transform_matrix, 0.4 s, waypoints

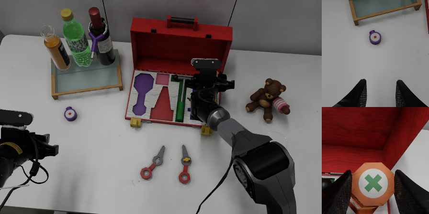R 540 -130 79, 79 -16 -59, -4 -98 20, 43. L 233 295 224, 58 -2 -82, -3 -100 1, 30. Camera 4 -22 954, 42 4 -91, 10 -99 0
right matrix: 0.610 -0.043 0.791 0.540 0.133 -0.979 -0.156 -0.130 0.781 0.200 -0.591 0.079; gripper: 0.043
left matrix: 0.817 -0.028 0.576 0.233 -0.020 -1.000 -0.020 0.295 0.576 0.005 -0.817 0.224; gripper: 0.030

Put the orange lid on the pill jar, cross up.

right matrix: 0.607 -0.045 0.793 0.540 0.132 -0.979 -0.156 -0.130 0.784 0.199 -0.588 0.072; gripper: 0.000
left matrix: 0.817 -0.027 0.576 0.233 -0.018 -1.000 -0.021 0.295 0.576 0.007 -0.817 0.224
